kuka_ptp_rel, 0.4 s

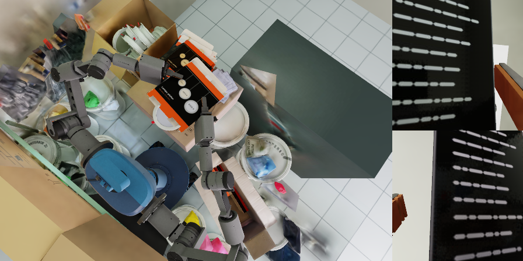R joints 41 51 -94 88 27 135, 450 -65 342, 70 71 0, -14 13 -98, 67. L joints -45 56 -79 -138 40 -83, 464 70 342, 45 -88 -17, 14 -12 98, 48. Camera 224 -233 1113, 17 14 -98, 67 -74 1

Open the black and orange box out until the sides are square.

R: PTP_REL {A1 -0.18, A2 -2.09, A3 -1.25, A4 1.44, A5 -0.22, A6 -1.38}
R: GRIP(41.2)
L: PTP_REL {A1 -0.79, A2 1.51, A3 2.65, A4 -0.93, A5 1.21, A6 0.49}
L: GRIP(47.4)
